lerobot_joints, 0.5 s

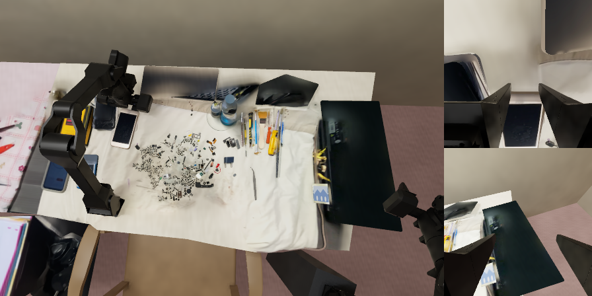R joints 0 70 74 -44 0 1, 355 -397 281, 77 0 -64, -1 -100 -1, 86. L joints 15 117 81 -56 0 6, 350 495 13, -4 -1 -100, 17 -99 0, 39. Camera 160 52 912, 19 7 -98, 37 -93 0
{"right_j1.pos": 0.3, "right_j2.pos": 70.1, "right_j3.pos": 74.4, "right_j4.pos": -44.0, "right_j5.pos": 0.2, "right_j6.pos": 0.8, "right_grip.pos": 100, "left_j1.pos": 15.4, "left_j2.pos": 117.1, "left_j3.pos": 81.0, "left_j4.pos": -56.3, "left_j5.pos": 0.0, "left_j6.pos": 5.5, "left_grip.pos": 45}

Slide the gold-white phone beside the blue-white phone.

{"right_j1.pos": 0.3, "right_j2.pos": 70.1, "right_j3.pos": 74.4, "right_j4.pos": -44.0, "right_j5.pos": 0.2, "right_j6.pos": 0.8, "right_grip.pos": 100, "left_j1.pos": 14.7, "left_j2.pos": 112.4, "left_j3.pos": 74.1, "left_j4.pos": -53.9, "left_j5.pos": -0.1, "left_j6.pos": 8.3, "left_grip.pos": 46}
